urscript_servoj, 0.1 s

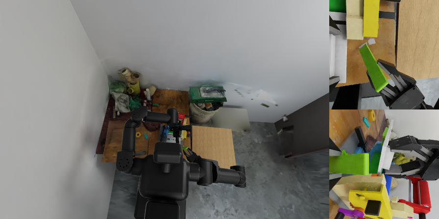R joints -5 -69 84 -101 -22 -51 -28, 220 -172 112, 73 66 -16, 67 -74 -1, 26. L joints -91 8 -101 -95 82 65 -24, 285 -98 181, -35 -24 -90, -94 7 35, 60. Camera -85 14 1424, 47 2 -88, 9 -100 2
servoj([-0.0955, -1.2019, 1.4722, -1.7591, -0.3754, -0.8842, -0.4938]) # right
rq_move(194) # right
servoj([-1.5911, 0.1451, -1.7548, -1.6540, 1.4381, 1.1388, -0.4244]) # left
rq_move(111) # left

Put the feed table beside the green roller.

rq_move(234) # right
servoj([-1.6035, 0.1128, -1.7865, -1.5621, 1.3907, 1.1193, -0.5986]) # left
rq_move(152) # left
